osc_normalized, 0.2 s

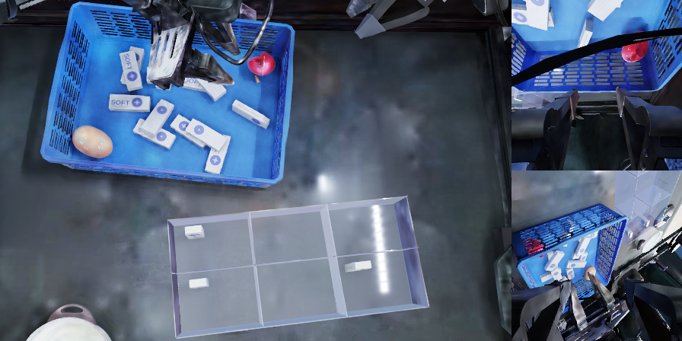R 319 -152 205, -47 60 -65, -81 0 58, 49. L 299 5 123, -16 -66 -73, 98 -20 -3, 37. Camera 1 0 729, 24 -4 -97, -1 -100 4

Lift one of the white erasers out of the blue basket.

[0.000, 0.000, 0.000, 0.000, 0.000, 0.000, -0.55, -0.090, -0.102, -0.159, 0.319, -0.153, -0.285, -0.16]
